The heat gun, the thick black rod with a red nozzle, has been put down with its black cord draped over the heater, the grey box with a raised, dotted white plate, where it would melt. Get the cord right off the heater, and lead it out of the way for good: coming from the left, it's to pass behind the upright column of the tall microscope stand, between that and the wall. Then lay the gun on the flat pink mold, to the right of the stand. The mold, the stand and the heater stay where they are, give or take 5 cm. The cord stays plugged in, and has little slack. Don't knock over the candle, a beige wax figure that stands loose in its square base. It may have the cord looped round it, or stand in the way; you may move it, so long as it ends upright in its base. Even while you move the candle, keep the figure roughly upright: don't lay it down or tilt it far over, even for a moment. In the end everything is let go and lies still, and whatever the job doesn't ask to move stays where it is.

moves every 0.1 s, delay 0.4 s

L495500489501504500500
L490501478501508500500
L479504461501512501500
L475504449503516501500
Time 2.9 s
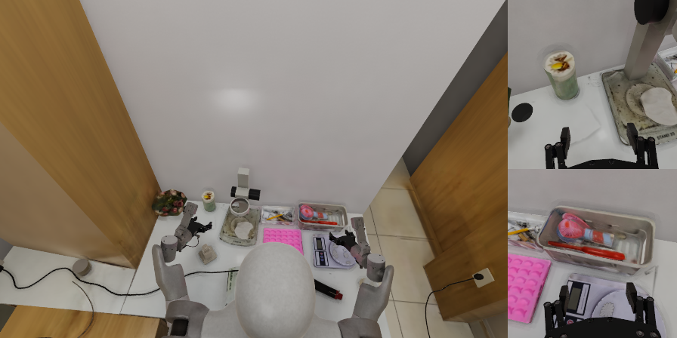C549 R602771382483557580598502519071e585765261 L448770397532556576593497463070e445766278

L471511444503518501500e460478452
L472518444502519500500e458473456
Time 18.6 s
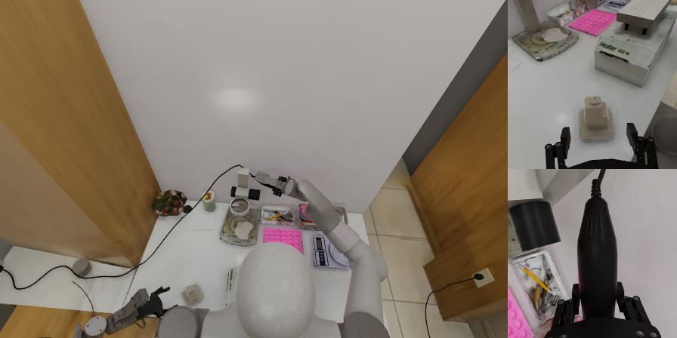C549 R531742427478574564536445576044e597718329 L426778317573546550556500417070e410708225

R502498502
R502497502
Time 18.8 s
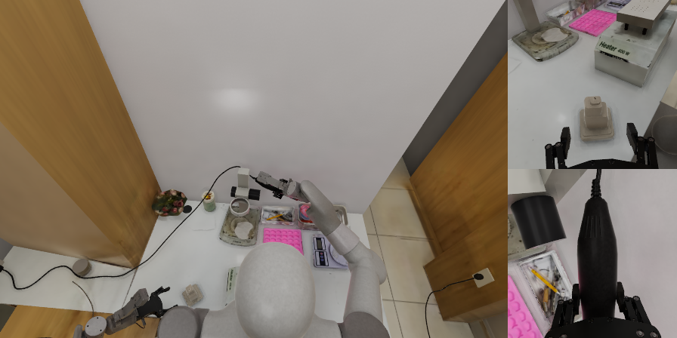C549 R532746427475575562539449577044e597721328 L426778317573546550556500417070e410708225

R502497502
R501498501
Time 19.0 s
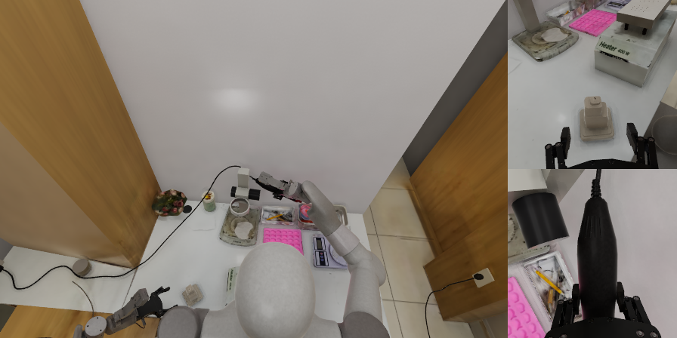C549 R532747426475575561540450577044e597722327 L426778317573546550556500417070e410708225

R501498501
hold
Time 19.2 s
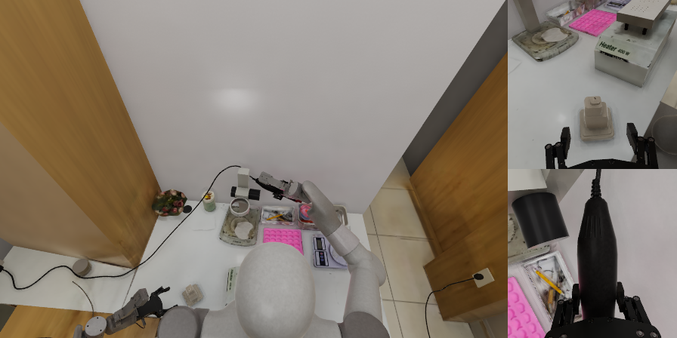C549 R532747427475575561540450577044e597722327 L426778317573546550556500417070e410708225

hold
hold
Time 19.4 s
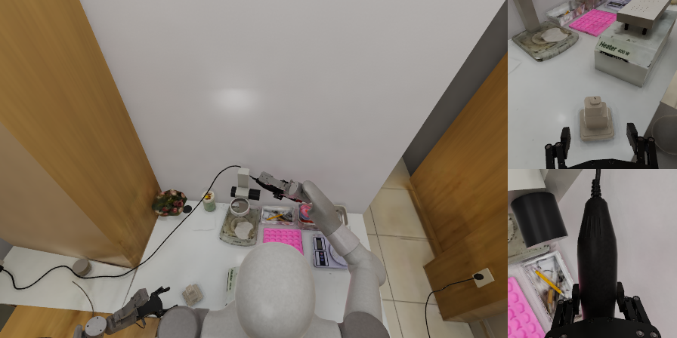C549 R532747427475575561540450577044e597722327 L426778317573546550556500417070e410708225

hold
R502506498497502504490
R505513496493503507490
R510527494488505512490
R513535492485506516490
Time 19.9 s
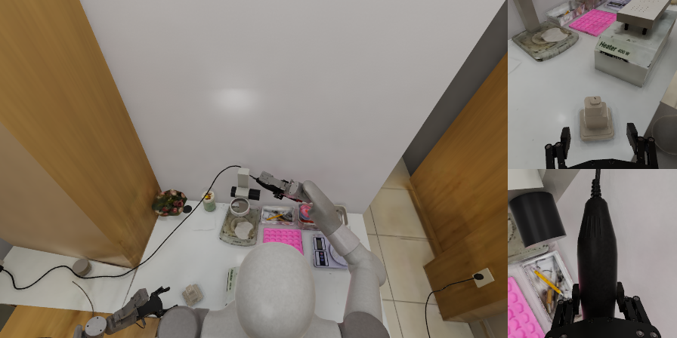C549 R532746427475575561540450577044e597722327 L426778317573546550556500417070e410708225

R513546489484506517490
R511553488483506517490
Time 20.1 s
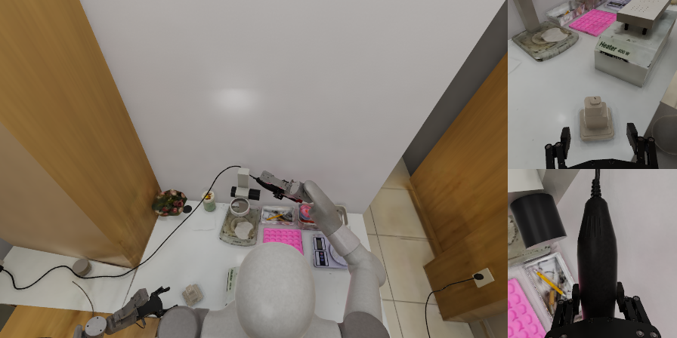C549 R533748426472576559544456578044e597723327 L426778317573546550556500417070e410708225

R506557476485505514490
R499554465488504512490
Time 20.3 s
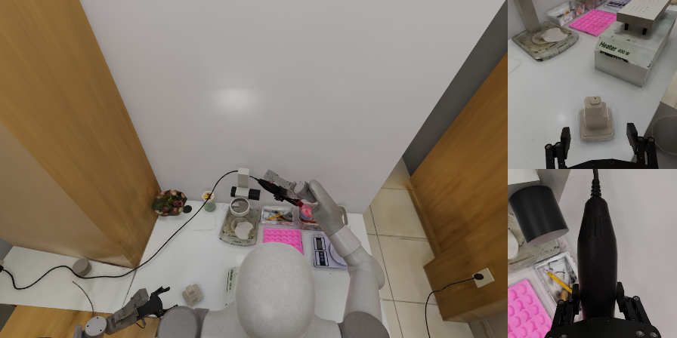C549 R535754425465578552551469580044e598726325 L426778317573546550556500417070e410708225

R493546452492501506490
R491539445496499501490
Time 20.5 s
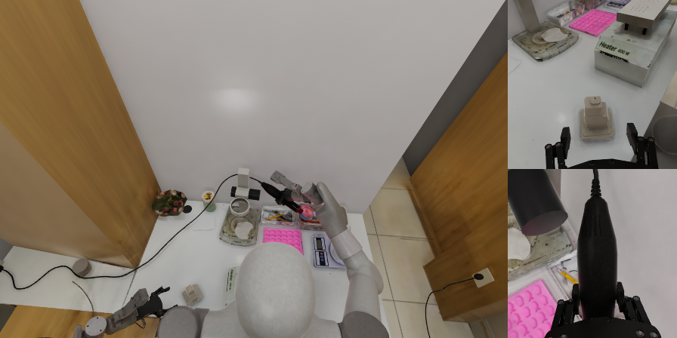C549 R537761423459578547556481581044e598730323 L426778317573546550556500417070e410708225

R493536445498498499490
R500540447497498498490
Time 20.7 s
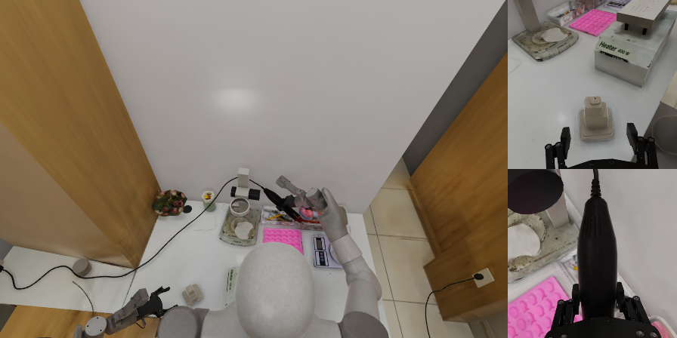C549 R537774417452578540561497579044e598737317 L426778317573546550556500417070e410708225

R507541456496497498490
R511539464496497497490
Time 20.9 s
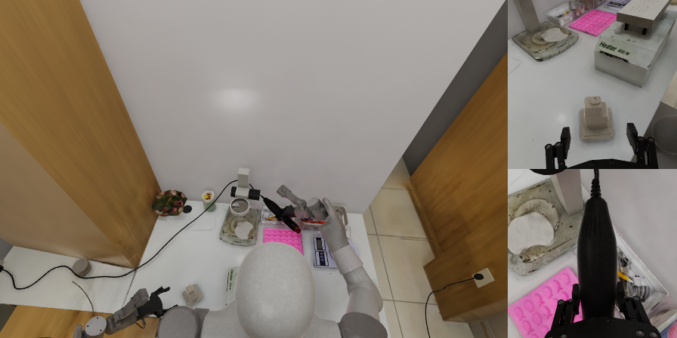C549 R536781407451578539560499580044e600744309 L426778317573546550556500417070e410708225

R509533478497498498490
R503526487
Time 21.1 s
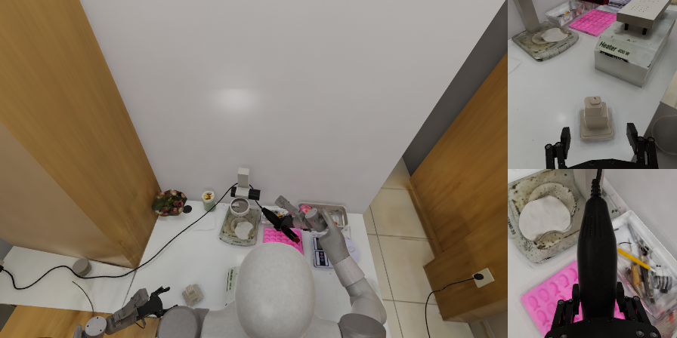C549 R536788397452579537560499580044e602748302 L426778317573546550556500417070e410708225

R501521493
R501518495
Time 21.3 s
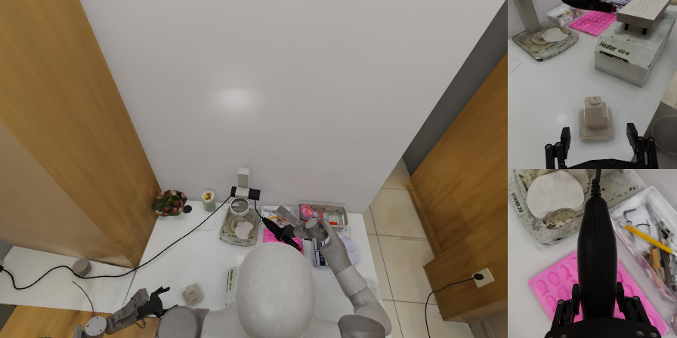C549 R538796390453581534558499581044e604750296 L426778317573546550556500417070e410708225

R499511496
R499506496
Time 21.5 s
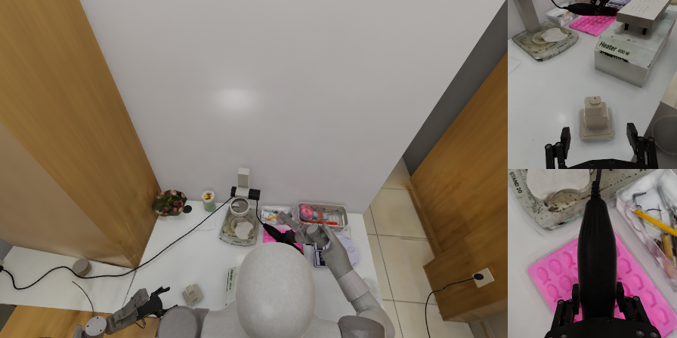C549 R539800388452581534557499582044e605751294 L426778317573546550556500417070e410708225

R498504497
R498503497
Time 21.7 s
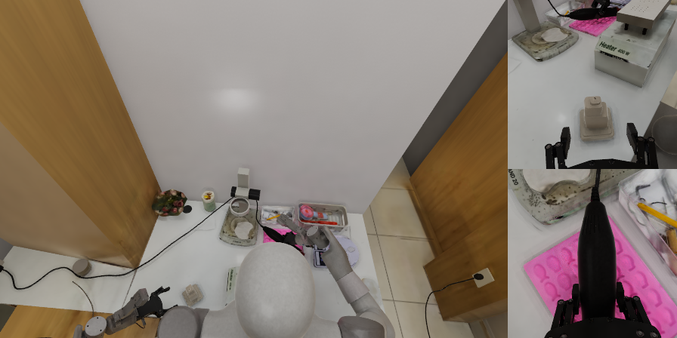C549 R539803388452581533557500582044e605751293 L426778317573546550556500417070e410708225

R498503497
R498503497
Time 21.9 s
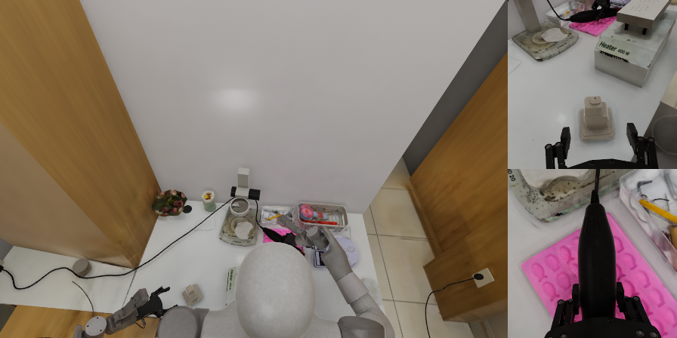C549 R540804387453581533557500582044e605752293 L426778317573546550556500417070e410708225

R498503497
R498502498
